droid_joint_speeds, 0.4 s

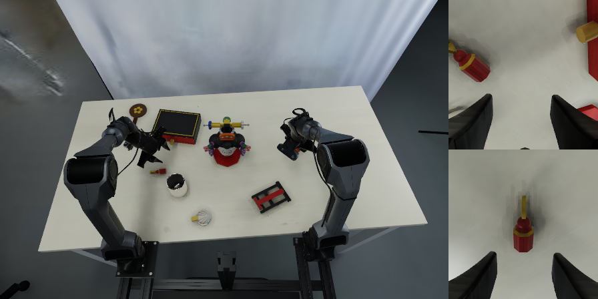R joints 8 110 -63 -23 38 -109, 380 -312 66, 23 -25 -94, 75 67 1, 46. L joints 3 107 -65 -30 54 -36, 353 226 90, 8 -34 -94, 82 -51 26, 47. Camera -161 4 934, 53 -2 -85, -5 -100 -1

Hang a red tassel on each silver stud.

[0.00, 0.00, 0.00, 0.00, 0.00, 0.00, 0.54, 0.11, -0.03, 0.16, -0.02, -0.04, -0.54, 0.52]
